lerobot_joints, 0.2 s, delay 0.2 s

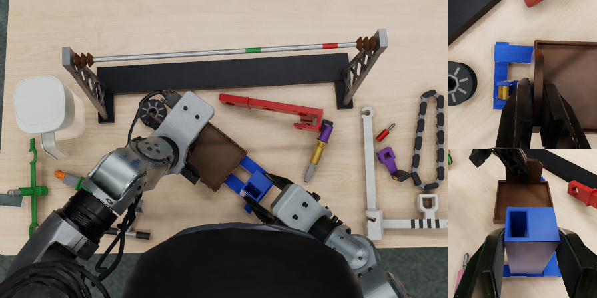R joints 2 -19 27 8 -1 -12 24, 187 -32 78, 56 71 -43, 79 -62 0, 37. L joints -32 31 -36 3 -35 55 2, 269 75 41, 38 -30 -87, -61 -79 1, 6. Camera 109 20 821, 18 0 -98, 2 -100 0
{"right_j1.pos": 1.9, "right_j2.pos": -19.4, "right_j3.pos": 27.2, "right_j4.pos": 7.7, "right_j5.pos": -1.4, "right_j6.pos": -12.4, "right_j7.pos": 24.4, "right_grip.pos": 45, "left_j1.pos": -32.1, "left_j2.pos": 31.0, "left_j3.pos": -36.0, "left_j4.pos": 3.4, "left_j5.pos": -34.7, "left_j6.pos": 54.8, "left_j7.pos": 1.8, "left_grip.pos": 7}

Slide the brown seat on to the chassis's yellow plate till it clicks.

{"right_j1.pos": 2.0, "right_j2.pos": -19.8, "right_j3.pos": 27.5, "right_j4.pos": 7.3, "right_j5.pos": -1.7, "right_j6.pos": -10.8, "right_j7.pos": 24.7, "right_grip.pos": 0, "left_j1.pos": -32.7, "left_j2.pos": 30.6, "left_j3.pos": -36.1, "left_j4.pos": 4.0, "left_j5.pos": -34.6, "left_j6.pos": 54.8, "left_j7.pos": 1.8, "left_grip.pos": 0}
